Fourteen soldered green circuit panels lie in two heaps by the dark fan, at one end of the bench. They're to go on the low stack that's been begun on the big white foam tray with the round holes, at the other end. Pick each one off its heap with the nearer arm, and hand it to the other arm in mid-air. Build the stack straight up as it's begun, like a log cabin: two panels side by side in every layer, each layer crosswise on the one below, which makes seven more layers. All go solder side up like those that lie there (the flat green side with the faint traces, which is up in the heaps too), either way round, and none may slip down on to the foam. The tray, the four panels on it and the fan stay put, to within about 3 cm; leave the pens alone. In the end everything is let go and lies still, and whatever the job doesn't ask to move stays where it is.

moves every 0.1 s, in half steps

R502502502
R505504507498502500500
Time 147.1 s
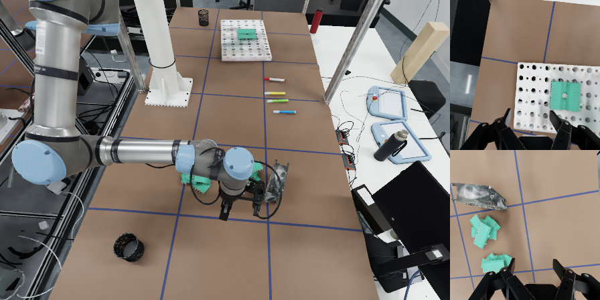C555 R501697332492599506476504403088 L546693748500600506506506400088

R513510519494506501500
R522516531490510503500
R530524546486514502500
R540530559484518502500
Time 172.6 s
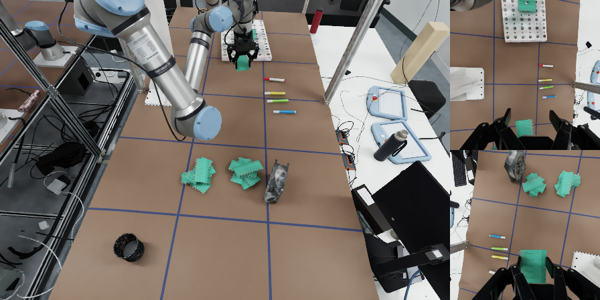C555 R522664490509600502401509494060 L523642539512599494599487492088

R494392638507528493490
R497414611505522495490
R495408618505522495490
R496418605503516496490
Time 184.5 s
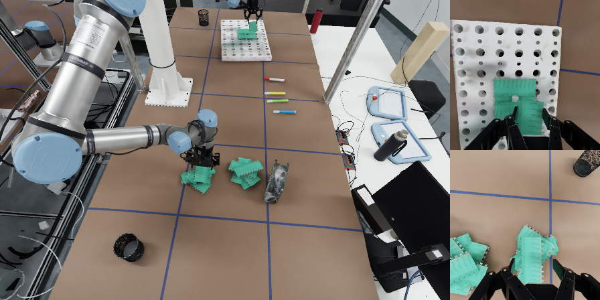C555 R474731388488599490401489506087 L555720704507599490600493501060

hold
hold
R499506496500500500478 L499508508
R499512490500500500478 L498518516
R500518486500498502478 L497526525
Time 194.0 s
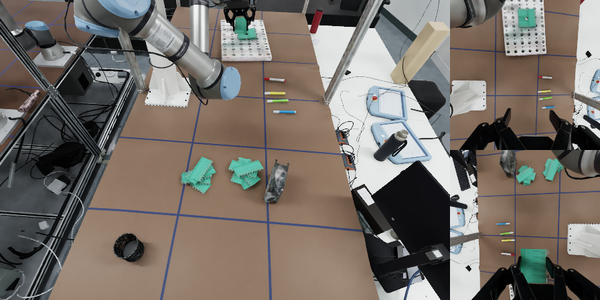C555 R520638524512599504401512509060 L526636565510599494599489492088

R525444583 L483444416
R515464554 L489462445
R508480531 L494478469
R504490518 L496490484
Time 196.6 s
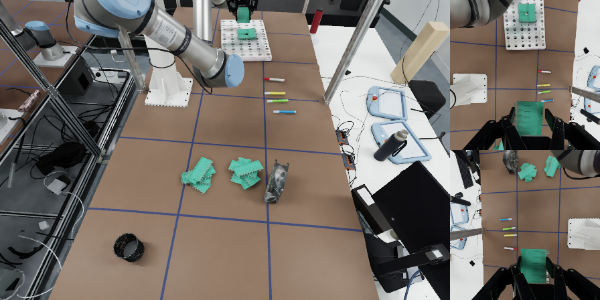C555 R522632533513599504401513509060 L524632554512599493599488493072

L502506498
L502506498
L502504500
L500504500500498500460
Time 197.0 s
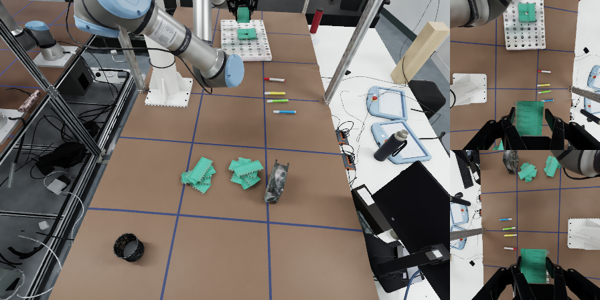C555 R522632533513599504401513509060 L524632554512599493599488493072

L500504500500498500460
L500504500500498500460
hold
R500500500500500500528 L500502500500500500466
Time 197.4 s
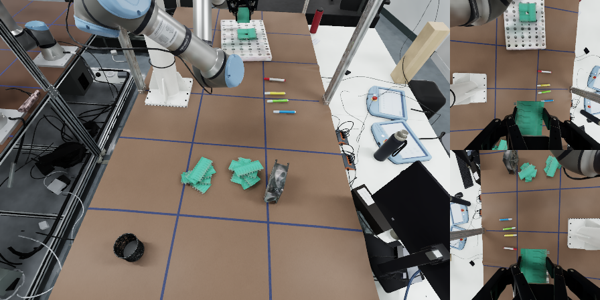C555 R522632533513599504401513509060 L524632554512599493599488493060

R500500500500500500528 L500500500500500500467
R500500500500500500528 L500500500500500500467
R500500500500500500528
R500500500500500500526
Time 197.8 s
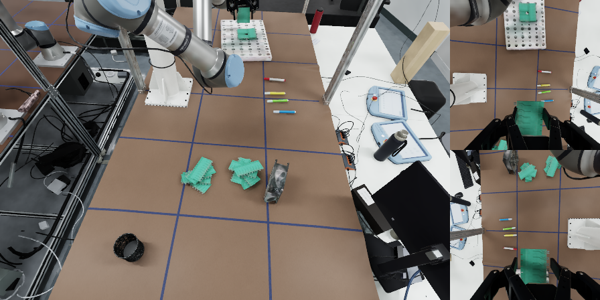C555 R522632533513599504401512509083 L524633554512599493599488494060

R500500500500500500509
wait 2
L504506503
L520524512
L542554525500500502490
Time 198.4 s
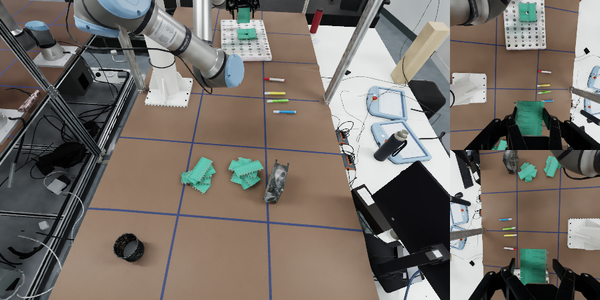C555 R522632533513599504401512509087 L524634554512599493599488493060

L569588545503498504490
L597624574503498506490
L619660607503496508490
L635692648503496510490
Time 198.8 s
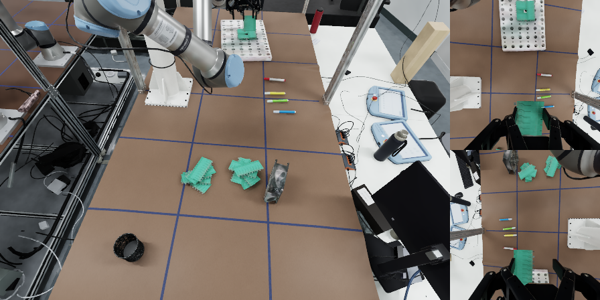C555 R522632533513599504401512509087 L535647562509599494599490494060

L608656627501496508490
L610674663501496508490
L607690702501496510490
L583652671501496508490
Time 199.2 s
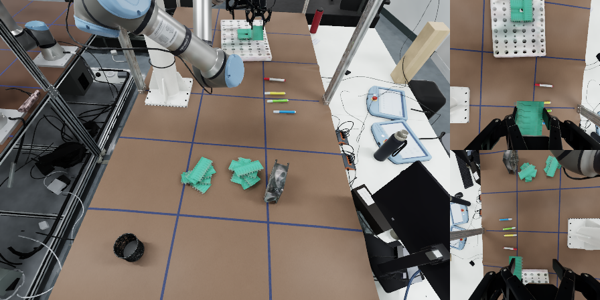C555 R522632533513599504401512509087 L548669580506600495600494496060

L581674717499496508490
L557626668499498506490
L551648719499496508490
L535610671499498506490
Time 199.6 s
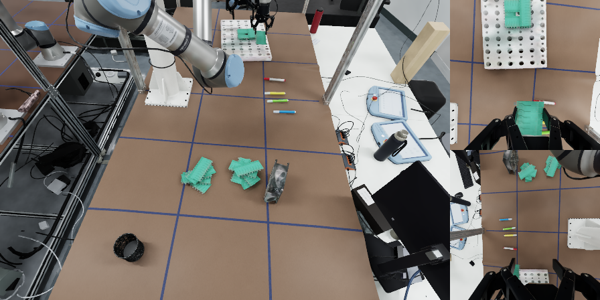C555 R522632533513599504401512509087 L556687603502600495600498497060

L526634729499496508490
L516602679499496506490
L503624738497496506490
L498592686499496504490
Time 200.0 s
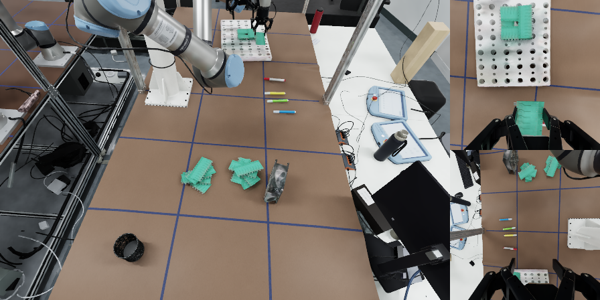C555 R522632533513599504401512509087 L559701627499600494600501498060

L479608739497496506490
L478580684499496504490
L456594732497496506490
L432598763495494507490
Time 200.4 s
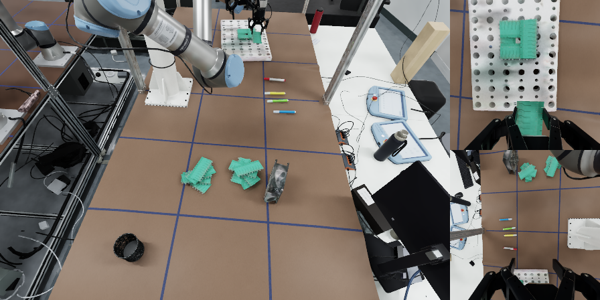C555 R522632533513599504401512509087 L556713652497600494600503500060

L438578716497496504490
L418576733495496505490
L405568726495496505490
L396560720495496505490
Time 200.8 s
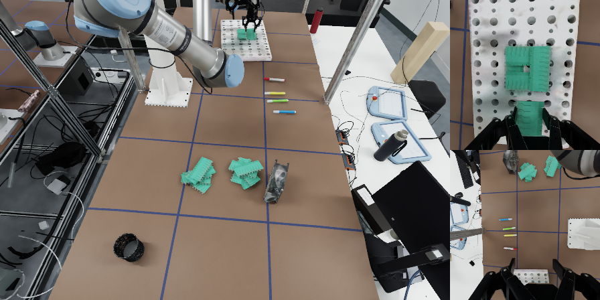C555 R522632533513599504401512509087 L547723681495600492600505502060

L399550695495496505490
L417534650497496504490
L442522598
L465510559
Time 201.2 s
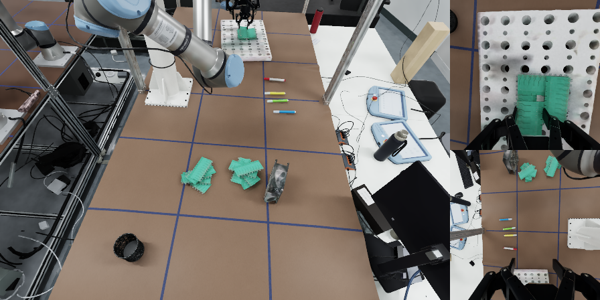C555 R522632533513599504401512509087 L536728700493599490600507503060

L484504530
L492502515
L497500506
hold
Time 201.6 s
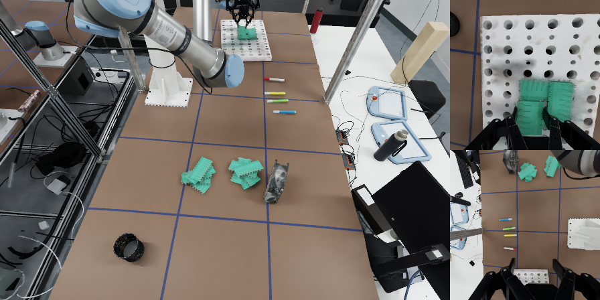C555 R522632533513599504401512509087 L534729703493599490600508503060

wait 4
R503508496
R518532483500508502500
R537568461498516502500
R561614429499528504500
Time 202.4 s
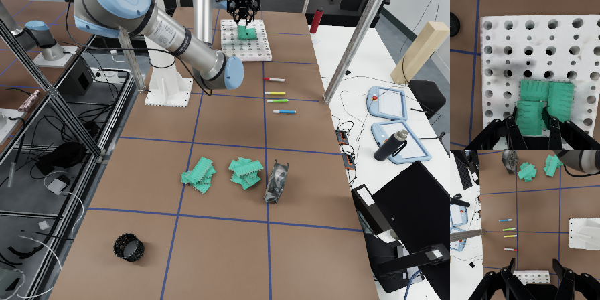C555 R524636531513599503401512511087 L534728703493599490600508504060

R583660392497540504500
R597704350495552505500
R580668370495544505500
R581692334495550505500
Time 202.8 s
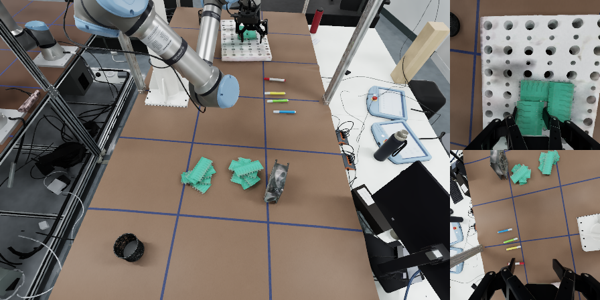C555 R534656517511599499405511529087 L534728703493599490600508503060

R575714292495556505500
R558674325497546504500
R552700279495556505500
R534646330496542503500
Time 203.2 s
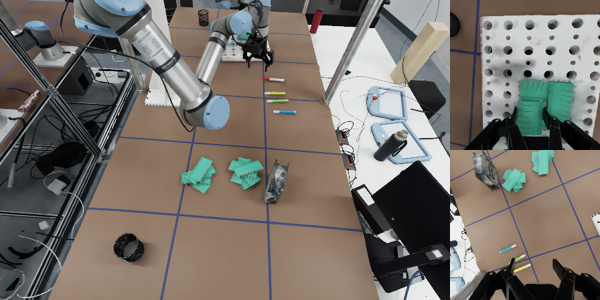C555 R542679495508600495413510548087 L535728703493599490600508504060

R525672281494552503500
R516630328496538503500
R502656272494550503500
R498618321496538503500
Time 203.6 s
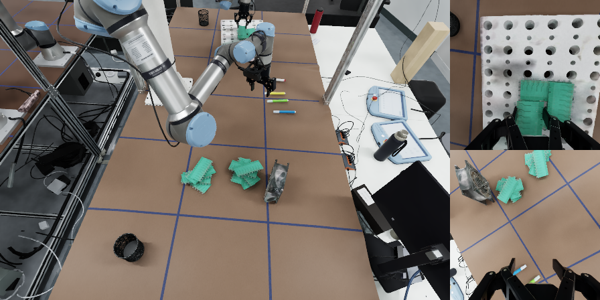C555 R545697472506599492423510563087 L535728703493599490600508503060

R481642266494548503500
R482608317496538503500
R461626267494546501500
R466594321496536501500
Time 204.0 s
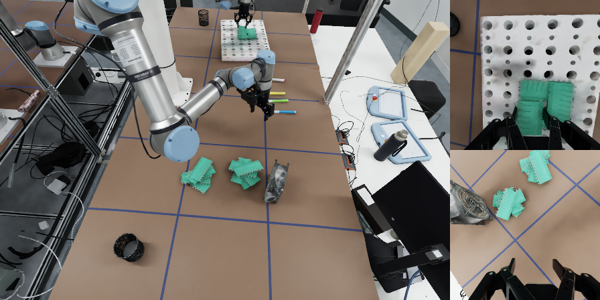C555 R542712447504599489435511575087 L535728703493599490600508503060

R444606277496544501500
R425610252494548501500
R435586297496540501500
R421584286496542501500
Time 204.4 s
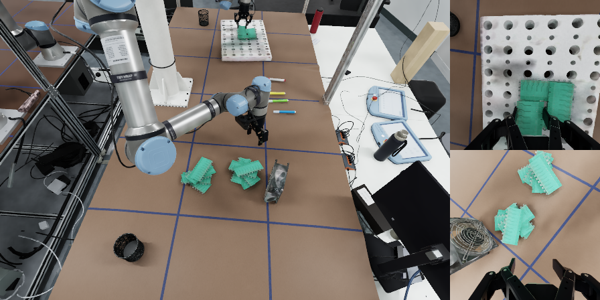C555 R535724421501599487450512586087 L535728703493599490600508503060

R415572297496540501500
R415562314496536501500
R428548350496530501500
R448532398498520500500
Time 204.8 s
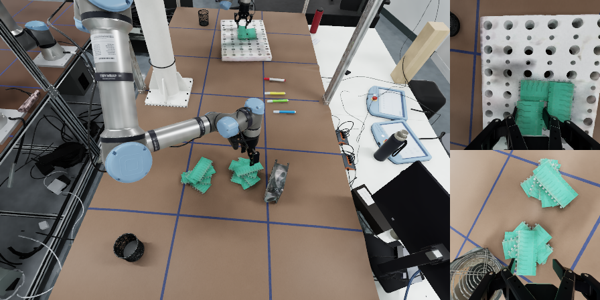C555 R526732399499599485463513592087 L535728703493599490600508503060

R470518439498512500500
R484510468500506500500
R492504485
R497502492
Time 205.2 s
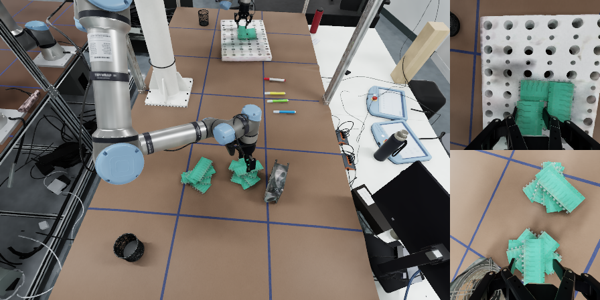C555 R523733394499599485466514593087 L535728703493599490600508503060

R497502496
hold
hold
hold
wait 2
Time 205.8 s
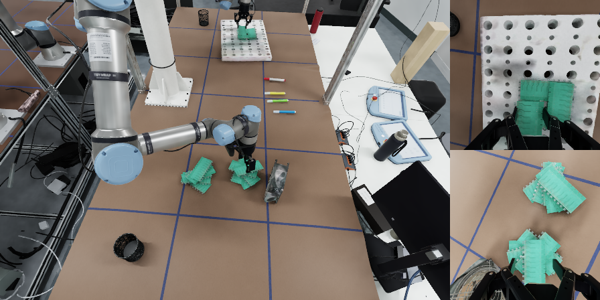C555 R523733393499599485466514593087 L535728703493599490600508503060

R496506501500500500478 L501504510
R490510499498500500478 L501508520
R486516500498500500478 L502512528
R484520500 L500512532
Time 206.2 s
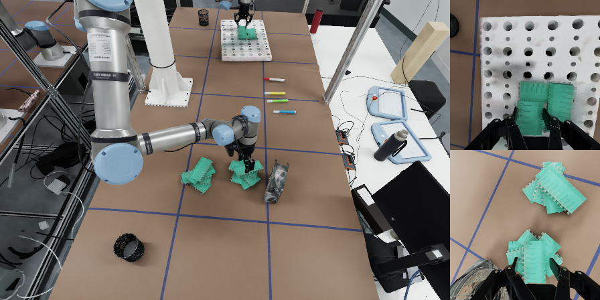C555 R522734393499599485467514593071 L535729704493599490600508503060

R484520500500498500489 L500512534
R486518500 L500510528
R488518500 L499512526
R490516499 L499514522
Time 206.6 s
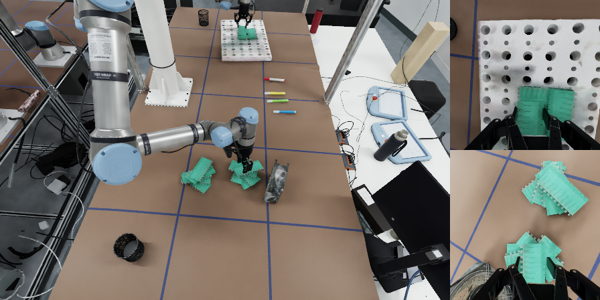C555 R521736393499599485466514593065 L535731707493599490600507503060

R492516499 L499516520
R494516499 L498516518
R494516499 L498514516
R496514501 L500514514
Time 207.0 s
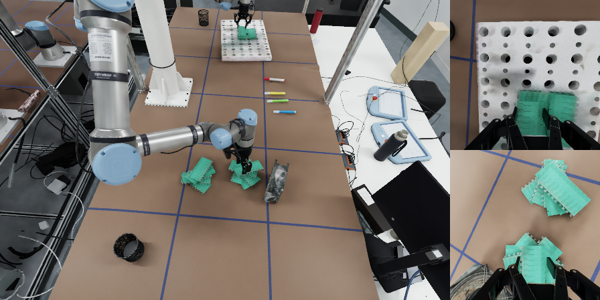C555 R520738393499599485466514593065 L535732710493599490600507503060

R496514501 L500512512
R496512501 L500512512
R496512501 L499512510
R496510501 L499510508
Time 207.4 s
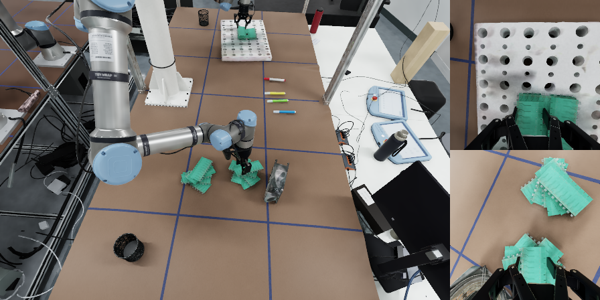C555 R520740393499599485466514593065 L535734711493599490600507503060

R496510501 L499510508
R496508501 L499508506
R496508499 L499508506
R498508498 L501508504
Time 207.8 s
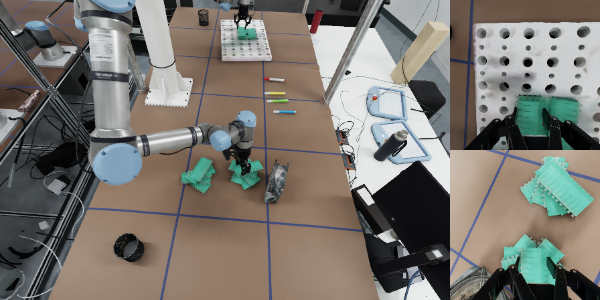C555 R519740393499599485466514593065 L534735712493599490600507503060

R498508498 L500508502
R498508500 L500508502
R498508500 L500508500
R498508500 L500508500
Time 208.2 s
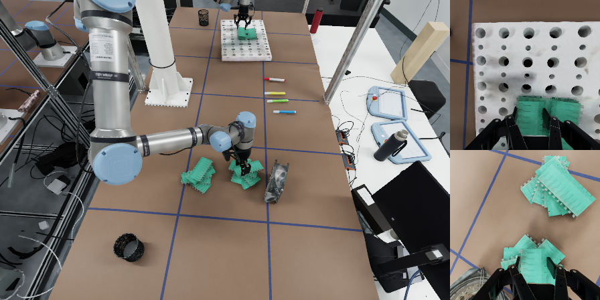C555 R519741393499599485466514593065 L534736712493599490600507503060

R500508500 L500508500
R500508500 L500508500
R500508500 L500506500
R500508502 L500506500
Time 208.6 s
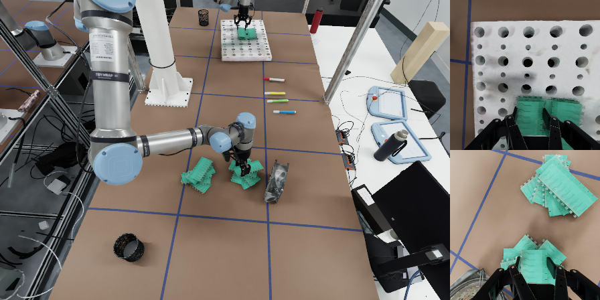C555 R519742392499599485466514593065 L534736712493599490600507503060

R500506502 L498506500
R500506502 L498504500
R500504502
hold
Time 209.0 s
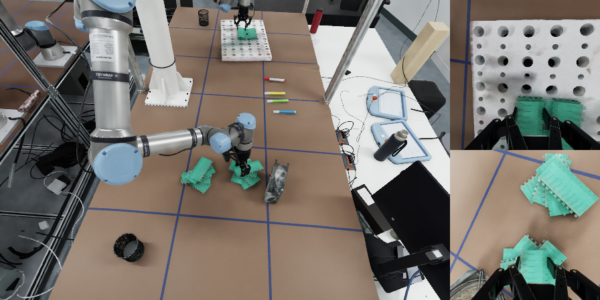C555 R519743392499599485466514593066 L534737712493599490600507503060

hold
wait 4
R501500504 L500502500502500500514
R501498504 L500502500502500500511
L500502500502500500511
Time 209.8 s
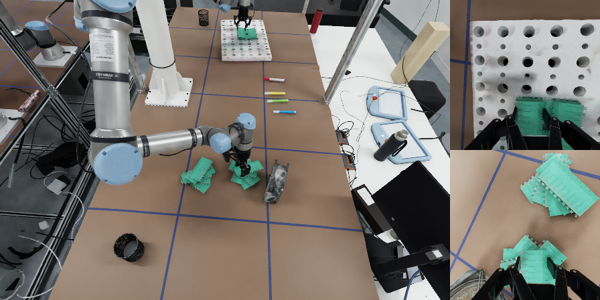C555 R519743392499599485466514593066 L534737712493599490600507503061

L500500500500500500511
R501498504498498500493 L500498500500500500508
R501500504498498500493
R501486504498498500493 L500484500
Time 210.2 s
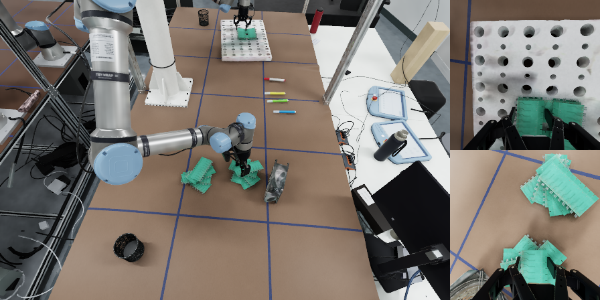C555 R519742392499599485466514593063 L534737712493599490600507504070

R501472504 L502470498
R501446522500494498466 L501444478500502498509
R502422544502490498467 L498422456500502498509
R502406578502482498467 L495408418501502496517
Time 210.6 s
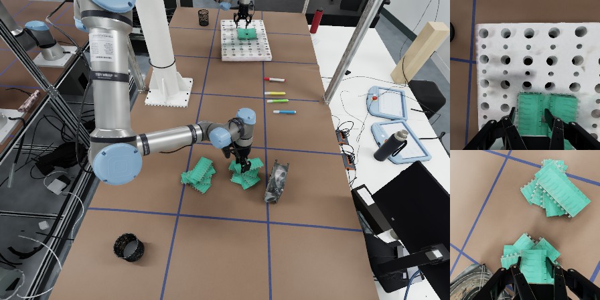C555 R519737395499599484464514592060 L534732709493599490600507503074

R502396609502474498467 L493400388501504494517
R503392631502468498490 L492396366501504494510
R504392649502466498490 L488396350501504494508
R501418617502472498490 L490420382
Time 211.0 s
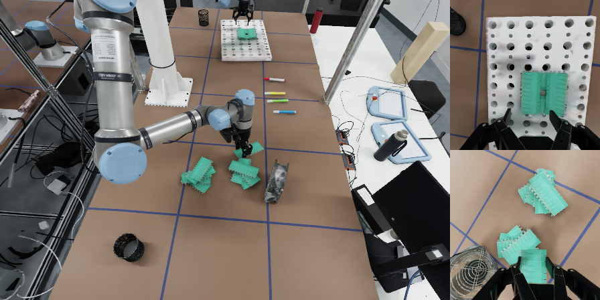C555 R520725409502599485453514587060 L533720695495599491600505502087

R502418621502472498490 L490422378
R502416625502472498490 L491420374501502494500
R504408639504468497490 L492412360501504494500
R504400651504466497490 L490404348501504494500
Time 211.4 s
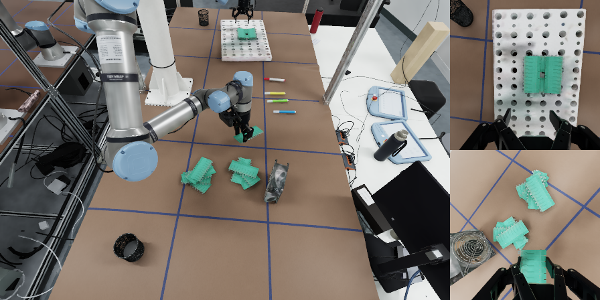C555 R520715424505599486443514581060 L532710680497600492600503501087

R502422619504472497490 L492424380501504494500
R502420621502472498490 L492422378
R502418625502470498490 L491420374501502494500
R502410639502468498490 L492412360501504494500
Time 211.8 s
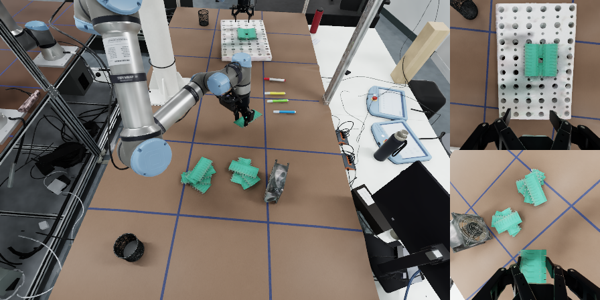C555 R520705440507599488434514574060 L531700664500600492600500499087

R504402651504466497490 L490404348501504494500
R502422619504472497490 L492424380
R502420621504472497490 L492422376
R500416625504470497490 L491420374499502496500
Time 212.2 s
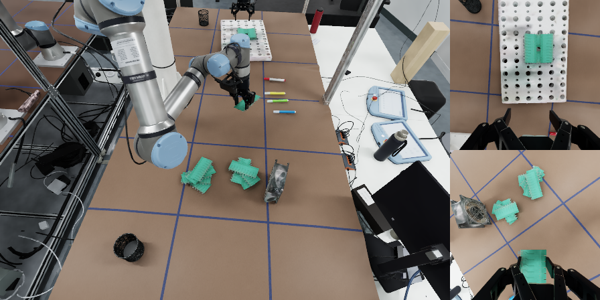C555 R521694455509599490425514565060 L530690649501600493600498498087

R502408637504468497490 L492412360501504494500
R502400651504466499490 L490404348501504494500
R502422619502474500490 L492426380501504494500
R502420621502472500490 L490422376501502494500
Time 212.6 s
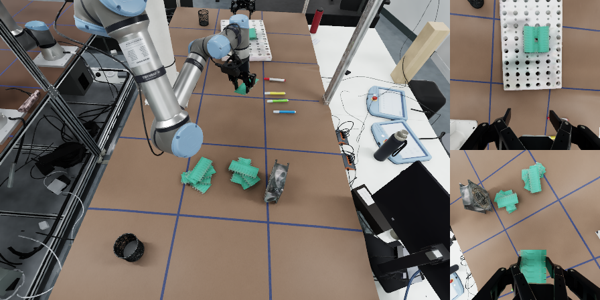C555 R521684472511599493417513555060 L529680632504600493600496497087

R502416625502470500490 L489420372499502494500
R502408639504468499490 L490412360499504494500
R504402651504466499490 L490404348499504494500
R502424619504474499490 L492424380
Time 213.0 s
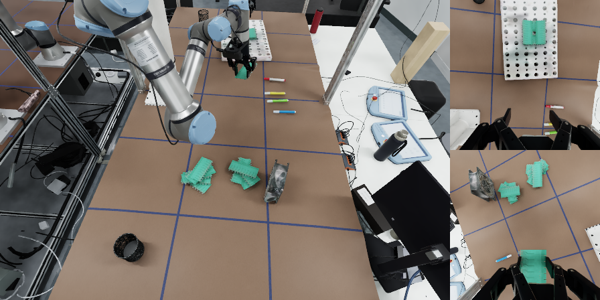C555 R522673487512599495411513544060 L528670616506600493600494496087

R502420621504472499490 L492422378501504496500
R502418625502470500490 L491420372501502494500
R502408639502468500490 L490412360501504494500
R504402651504466499490 L490404348501504494500
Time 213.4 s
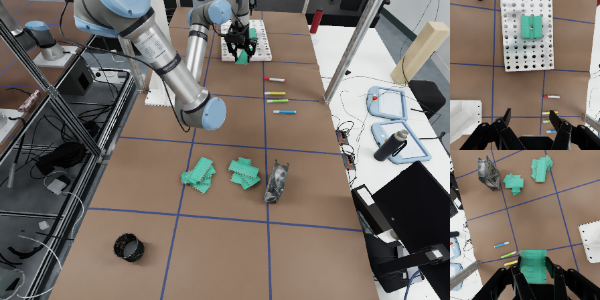C555 R522663502513599498406513533060 L527660601508599494599492494087

R502422619502474500490 L492424380
R502420623504472499490 L492422376501502496500
R501418627504470499490 L491418372501502494500
R502408639504470499490 L489412358501502494500
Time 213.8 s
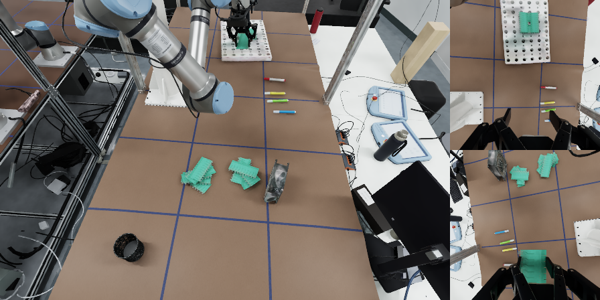C555 R522653518513599501403513521060 L526651586510599494599490493087

R502402651504468499490 L490404346499504494500
R502422619502476500490 L490424380
R500430605502482500490 L492432394
R500440591500488500490 L492440408
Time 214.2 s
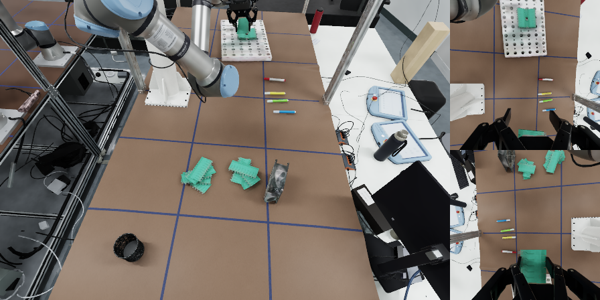C555 R523643533513599503401513511060 L525641571512599494599488492087

R501456566500494500490 L495456432
R500470546 L496470452
R499482526 L498482472
R500492514 L500492484
